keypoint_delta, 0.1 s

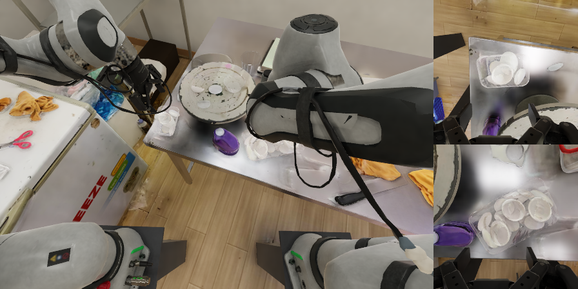R 150 533 300, 2 100 2, 95 -1 -30, 89. L -215 530 427, 27 96 -6, 21 0 98, 89. Camera 688, -2 90 44, 100 2 0

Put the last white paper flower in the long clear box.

R497494499498497495490501498 L500500500501500504499500495
